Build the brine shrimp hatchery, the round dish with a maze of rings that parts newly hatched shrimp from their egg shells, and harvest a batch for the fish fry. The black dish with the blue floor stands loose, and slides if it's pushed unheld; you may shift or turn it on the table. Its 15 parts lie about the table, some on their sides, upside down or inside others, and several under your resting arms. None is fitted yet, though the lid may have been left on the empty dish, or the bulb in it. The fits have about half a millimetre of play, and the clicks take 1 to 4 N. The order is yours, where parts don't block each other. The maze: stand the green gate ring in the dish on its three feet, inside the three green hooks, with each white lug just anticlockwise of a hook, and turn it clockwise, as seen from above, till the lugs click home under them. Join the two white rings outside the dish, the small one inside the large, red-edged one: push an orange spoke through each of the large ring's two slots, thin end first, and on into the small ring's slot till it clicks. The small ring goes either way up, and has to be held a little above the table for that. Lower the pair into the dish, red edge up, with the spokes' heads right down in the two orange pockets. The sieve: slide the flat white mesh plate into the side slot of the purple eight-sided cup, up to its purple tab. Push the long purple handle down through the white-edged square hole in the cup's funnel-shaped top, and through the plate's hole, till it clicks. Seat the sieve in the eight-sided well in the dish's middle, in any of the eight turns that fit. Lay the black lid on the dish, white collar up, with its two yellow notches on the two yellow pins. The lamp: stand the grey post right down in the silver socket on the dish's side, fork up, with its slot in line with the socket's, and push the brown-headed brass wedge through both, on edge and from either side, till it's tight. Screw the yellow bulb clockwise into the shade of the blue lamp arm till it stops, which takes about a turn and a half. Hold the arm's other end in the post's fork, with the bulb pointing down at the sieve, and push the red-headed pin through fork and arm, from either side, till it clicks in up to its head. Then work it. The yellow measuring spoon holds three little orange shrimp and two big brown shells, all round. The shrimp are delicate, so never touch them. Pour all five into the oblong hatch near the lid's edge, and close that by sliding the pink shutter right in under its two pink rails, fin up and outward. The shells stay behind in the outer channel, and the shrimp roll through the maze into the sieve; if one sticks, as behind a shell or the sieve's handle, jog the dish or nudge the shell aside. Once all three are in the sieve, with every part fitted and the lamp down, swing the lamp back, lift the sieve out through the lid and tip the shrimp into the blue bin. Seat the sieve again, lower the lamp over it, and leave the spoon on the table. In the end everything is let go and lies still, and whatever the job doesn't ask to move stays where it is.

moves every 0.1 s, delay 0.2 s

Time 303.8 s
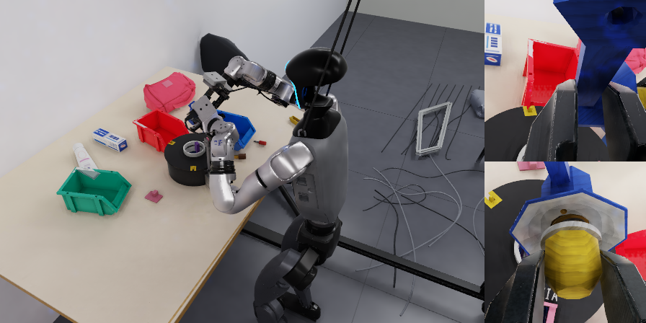C540 R467669514437565457431478569027e532661531 L461662502438512577573472563014e488684434

R498501497
R498501497
R498501497
R498501497
R499501497
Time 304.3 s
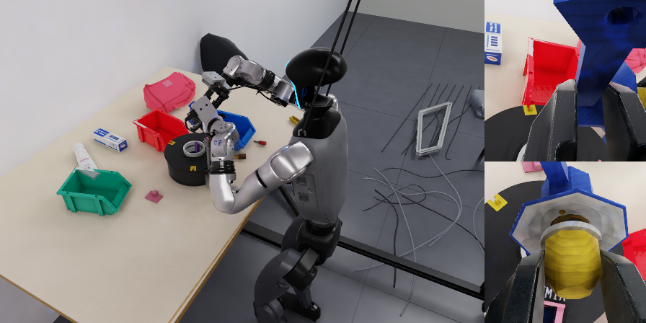C540 R467669514438565456431482570027e531660530 L461662502438513577572472563013e488684434

hold
hold
hold
R500499500506496507490
R500499501511493514490
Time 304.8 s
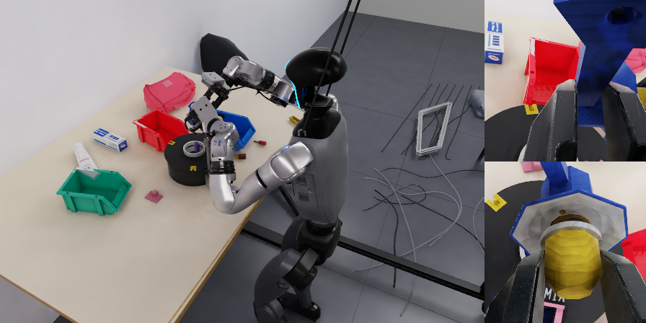C540 R466670514438565457431481570027e531660530 L460662502437513577572472564013e488684434

R500499500521489522490
R500498500529488528490 L501498501
R500498500534487531490 L501498501
R501498500536486533490 L501498501
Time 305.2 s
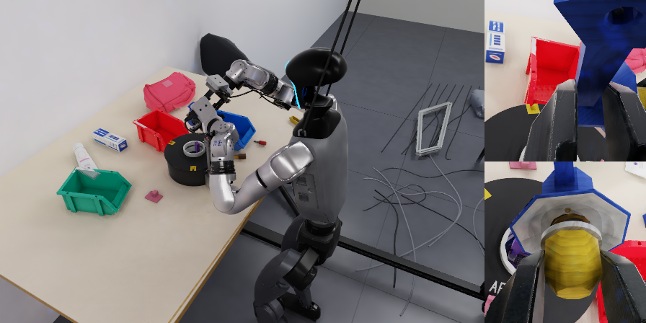C540 R466670514430560461431458558027e535665532 L460663502437513577572472564013e488684434

R500498499537486533490 L501498501
R500498499538486533490
R500499499538486533490
R500500499537485532490
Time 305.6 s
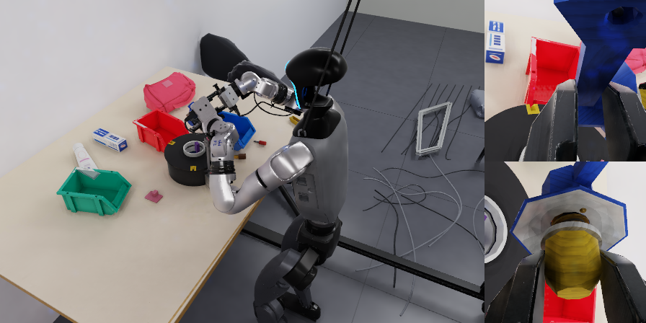C540 R466670515417547471446420526027e543671534 L460663502437513576572472564013e488684434

R500501499536486531490
R500502499536486530490
R501502499534487529490 L502501501
R501503499533488527490 L502502501
